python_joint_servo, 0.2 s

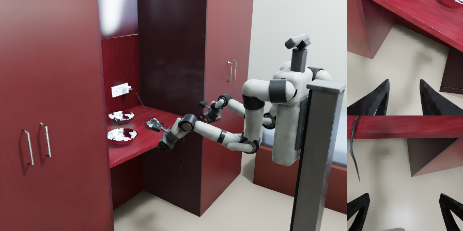R joints 1 -9 0 -106 -8 69 8, 604 -188 69, 61 -15 -78, -13 -99 9, 89. L joints 8 -12 17 -119 10 68 6, 578 257 89, 70 5 -71, 35 -90 28, 37. Torso joints 638. Base. Camera -461 1450 834, 59 -73 -34, -78 -62 0
right.servo_j([0.023, -0.151, -0.001, -1.852, -0.131, 1.205, 0.143])
right.gripper.move(0.089)
left.servo_j([0.139, -0.213, 0.303, -2.076, 0.167, 1.185, 0.111])
left.gripper.move(0.037)
torso.move(0.638)
base.move(0.000, 0.000, 0.000)

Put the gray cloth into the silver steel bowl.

right.servo_j([0.002, -0.290, 0.013, -1.825, -0.206, 1.251, 0.152])
left.servo_j([0.139, -0.348, 0.366, -2.125, 0.124, 1.251, 0.115])
left.gripper.move(0.038)
